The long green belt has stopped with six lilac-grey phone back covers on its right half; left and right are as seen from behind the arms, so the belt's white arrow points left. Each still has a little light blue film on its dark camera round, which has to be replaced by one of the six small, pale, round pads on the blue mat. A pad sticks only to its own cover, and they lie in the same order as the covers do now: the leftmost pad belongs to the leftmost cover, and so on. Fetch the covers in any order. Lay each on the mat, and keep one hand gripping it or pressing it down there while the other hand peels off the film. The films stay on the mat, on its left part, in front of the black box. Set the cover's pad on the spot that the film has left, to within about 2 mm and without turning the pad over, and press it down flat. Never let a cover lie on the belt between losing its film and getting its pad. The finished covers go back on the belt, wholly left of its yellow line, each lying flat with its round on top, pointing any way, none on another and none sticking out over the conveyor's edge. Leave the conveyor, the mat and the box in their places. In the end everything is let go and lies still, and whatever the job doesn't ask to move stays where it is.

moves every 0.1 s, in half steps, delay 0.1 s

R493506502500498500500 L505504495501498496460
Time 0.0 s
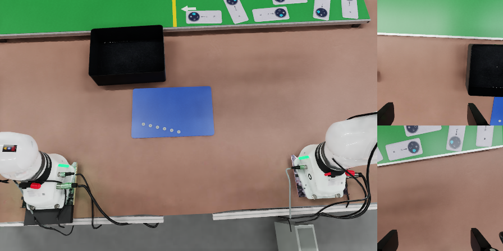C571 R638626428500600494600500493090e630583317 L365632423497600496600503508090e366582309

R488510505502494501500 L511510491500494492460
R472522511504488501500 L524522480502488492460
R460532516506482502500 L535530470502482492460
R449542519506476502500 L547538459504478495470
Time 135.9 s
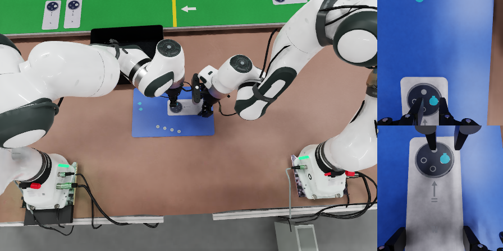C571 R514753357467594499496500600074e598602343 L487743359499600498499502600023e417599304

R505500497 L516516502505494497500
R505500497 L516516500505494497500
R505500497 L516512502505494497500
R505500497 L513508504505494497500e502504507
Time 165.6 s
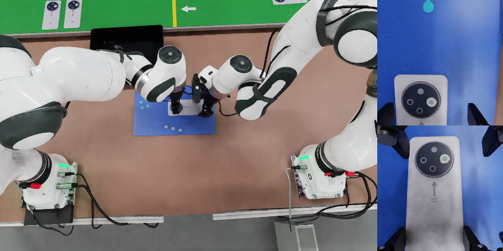C571 R514753357467594499496500600074e598602343 L489746360501600500497500600090e420601303

L501492498
hold
L500504500
L498506499
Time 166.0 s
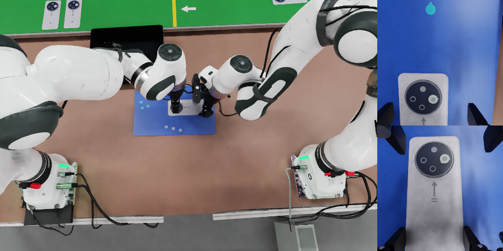C571 R514753357467594499496500600074e598602343 L489744359500600499497501600090e419600303

L498506501
L497506503
L497506503
L497506503
L498506501
L499506502
L499504502
L501504502
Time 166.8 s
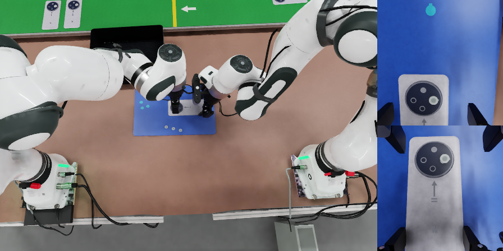C571 R514753357467594499496500600074e598602343 L489745359500600499497501600090e419600303

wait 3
L503500503
L503500503
L503500503
R500500500500500500517 L503500503
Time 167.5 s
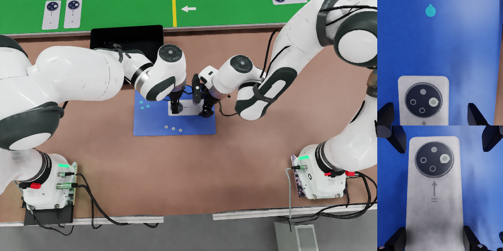C571 R514753357467594499496500600074e598602343 L489745359500600500497500600090e419601303

R500498500500500500517 L503500503
R500498500500500500517
R495494503499500502507
R494476507
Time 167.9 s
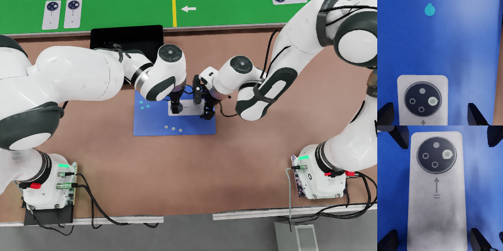C571 R516754356468595498496501600090e598602343 L489745359500600500497500600090e419601303

R496462507
R507436510501504502500
R518416516502508501500
R521424514502508501500
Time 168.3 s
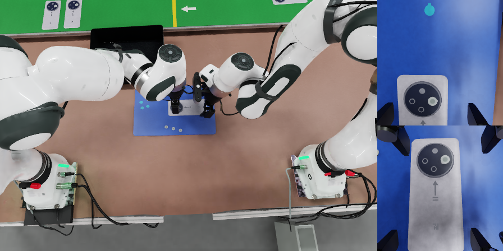C571 R515748357467594497497502600090e604599342 L489745359500600500497500600090e419601303

R532430526502516499500
R540436536502524499500
R540448549502532499500
R542454558502538499500
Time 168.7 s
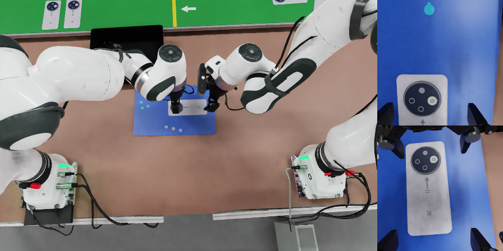C571 R520740361468595500504501600090e611594338 L489745360500600500498500600090e419601303

R540460563502542499500
R536462564502544501500
R532462563502546501500 L507500498
R532460565502546501500 L513500497499500504500
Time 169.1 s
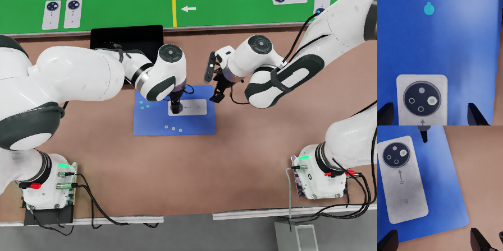C571 R529736371470595507525500597090e615590333 L489745360500600500498500600090e420601303

R532460565500546500500 L531504494500500508500
R533460567502546501500 L545506488499500512500
R533460567501546502500 L561510484498500514500
R533462567501546502500 L569512482500500516500
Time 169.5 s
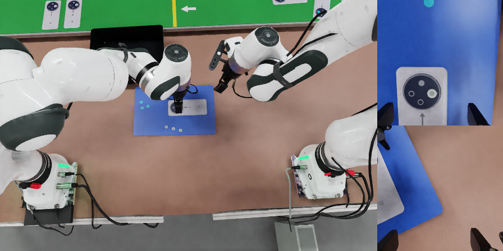C571 R535733379473596512542500591090e616588329 L493745359498600500498500600090e422603303

R535464568502546501500 L571516483500500516500
R535466568502546501500 L568516486500500516500
R534468572502546501500 L557522489500500515500
R530470571501546502500 L546526492500500515500
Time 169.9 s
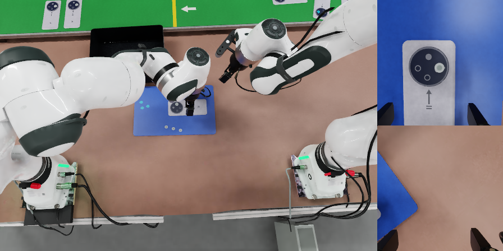C571 R544730389478596518562500579090e617586325 L504747357490600500498500600090e429611302

R526472572501546502500 L529530494499500510500
R523474573501544502500 L519530493498500508500
R523476573502544501500 L508522492e520526489
R523480573502542501500 L503514490e514518487
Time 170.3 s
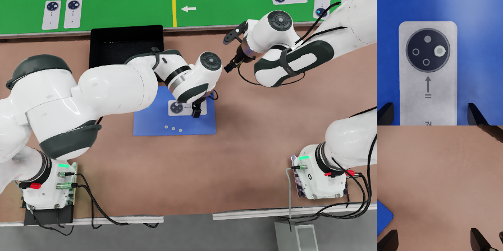C571 R551728398482596521578500563090e618586325 L507752357487599501498499600090e433617302

R525482574502542501500 L503504490
R525484574501540502500 L504498487
R527488574501540502500 L504496485
R526492576501540502500 L505496483494498498500
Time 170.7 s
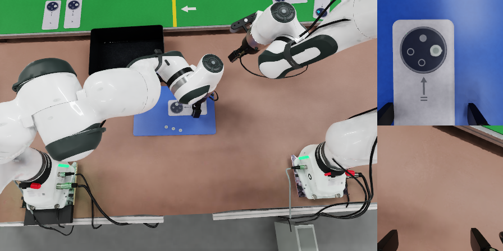C571 R559727407488596524589500546090e619586325 L507753358485599502499498600090e435619301

R524496575499540502500 L503496482494498498493
R522500575499540502500 L503496482494498498493
R520504576499540502500 L502496484494498498491
R519508578499540502500 L501498490
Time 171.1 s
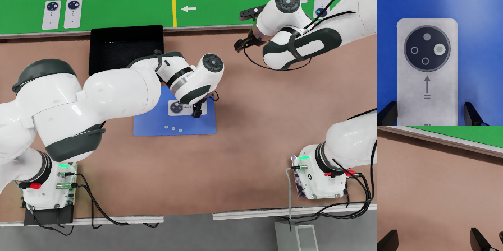C571 R567725416494596527596499527090e619586327 L508752357486599500497499600083e435619300

R519512580497540503500 L499500496498502499494e506504487
R521516581497540503500 Le505504489
R520516583497540503500 L498500501499502502493
R522518583499540504500
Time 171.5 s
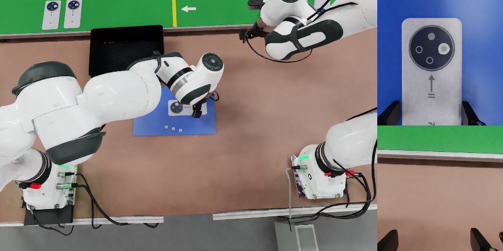C571 R573724423499596527600499509090e620587329 L508752356486599499498500600077e435619299

R522518583499540502500 L500502500500500500484
R522518583499540502500 L501502502500500500487
R524518584499540502500 L501502502500500500487
R524518586499540502500 L501502502500500500487
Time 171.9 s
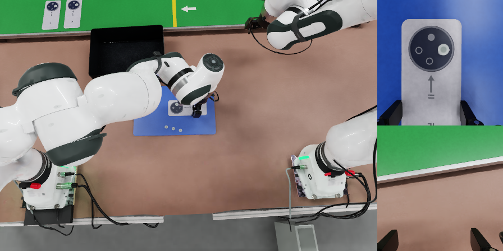C571 R581724433504597525599500486090e621590334 L507752356486599499498500600073e435619299

R526518586499540502500 L501494502
R526520586499540502500 L501488502
R526520586499542502500 L501470502
R526522586498542501500 L500452500
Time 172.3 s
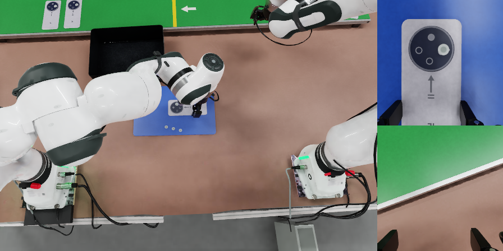C571 R587724441508597524595500469090e621592338 L508752356486599499498500600073e435619298

R526522586498542501500 L499426498e478464483
R524522586499542502500 L497402495e468450481
R508524567499530504500 L494414490
R507524564499528504500 L494406486
